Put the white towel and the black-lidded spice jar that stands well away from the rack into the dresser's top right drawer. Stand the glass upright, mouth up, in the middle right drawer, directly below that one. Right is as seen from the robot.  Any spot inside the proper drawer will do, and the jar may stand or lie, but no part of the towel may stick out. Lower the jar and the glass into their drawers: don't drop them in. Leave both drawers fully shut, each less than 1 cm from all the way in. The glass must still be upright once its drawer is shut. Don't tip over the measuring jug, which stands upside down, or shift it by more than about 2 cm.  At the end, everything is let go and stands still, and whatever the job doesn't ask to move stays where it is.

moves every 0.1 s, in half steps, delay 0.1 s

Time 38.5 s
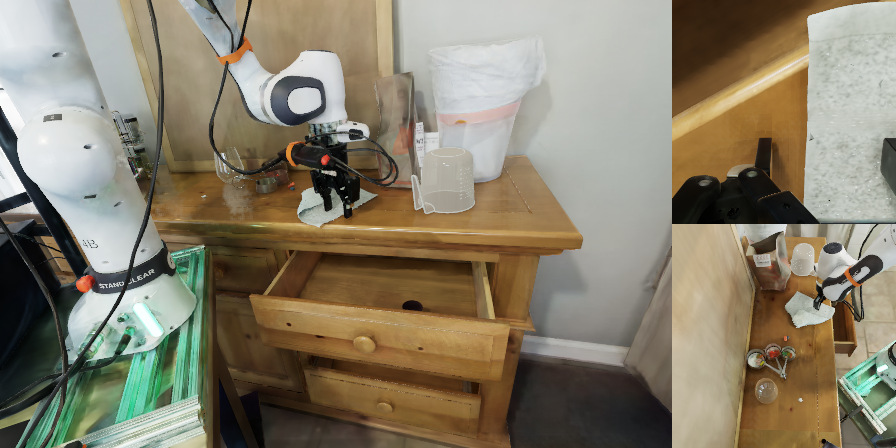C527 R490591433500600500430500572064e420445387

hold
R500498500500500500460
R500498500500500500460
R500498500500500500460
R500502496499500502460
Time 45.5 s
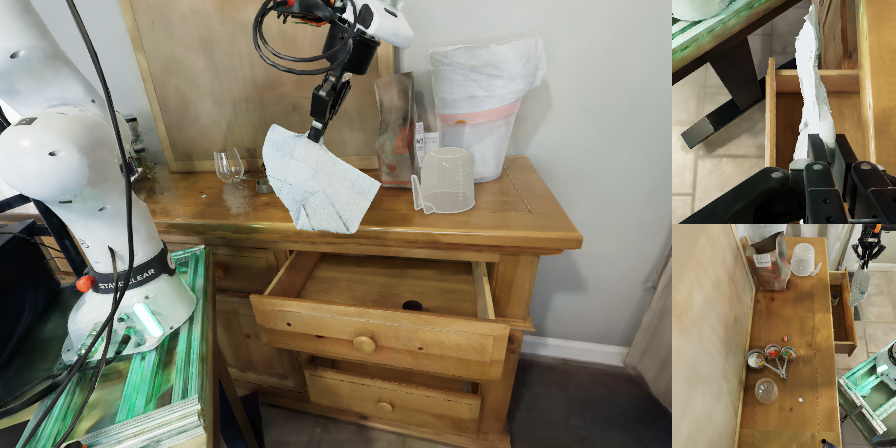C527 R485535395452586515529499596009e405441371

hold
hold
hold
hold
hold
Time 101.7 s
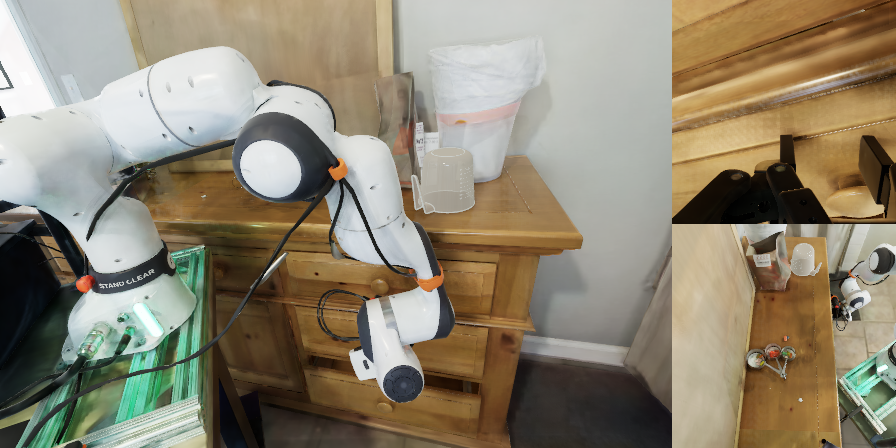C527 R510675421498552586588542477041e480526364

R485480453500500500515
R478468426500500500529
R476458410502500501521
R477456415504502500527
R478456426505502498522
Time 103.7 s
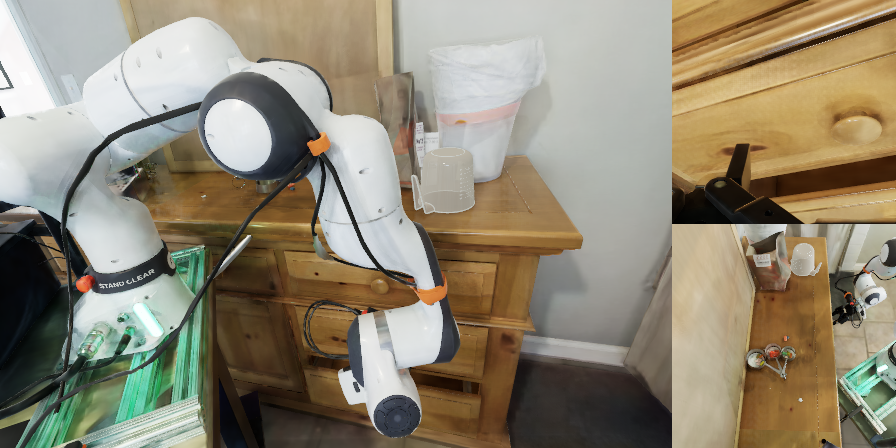C527 R505666402498552586587542477088e479517356

hold
hold
hold
hold
hold
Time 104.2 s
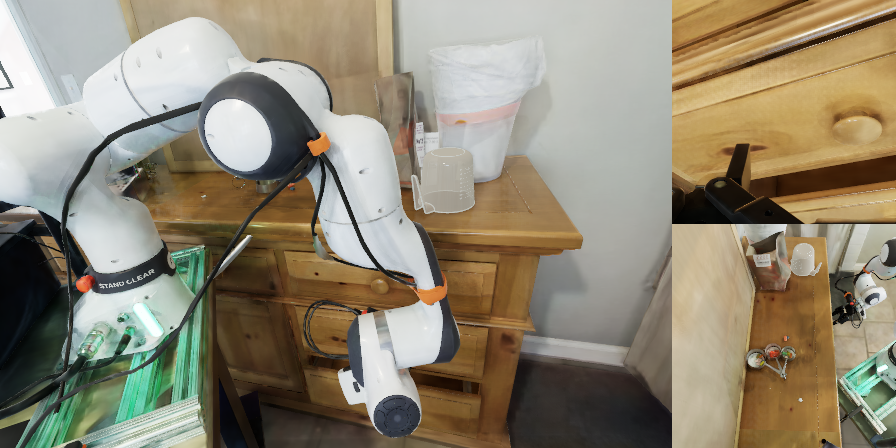C527 R505666402498552586587542477088e479517356

hold
hold
hold
hold
hold
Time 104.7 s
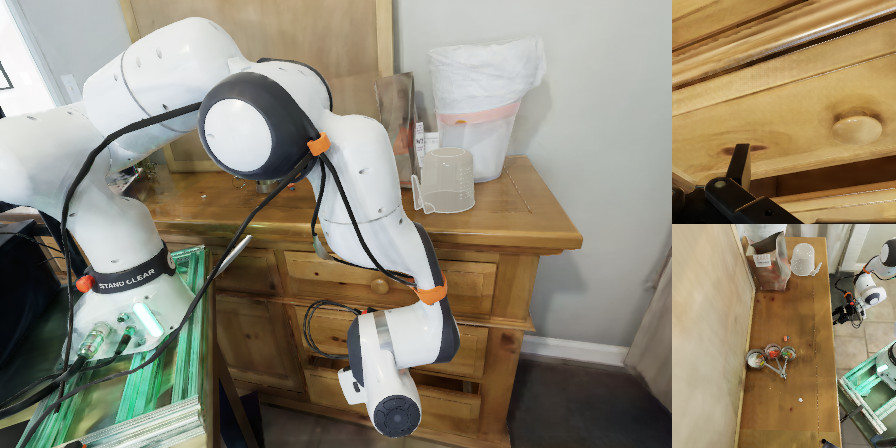C527 R505666402498552586587542477088e479517356

done
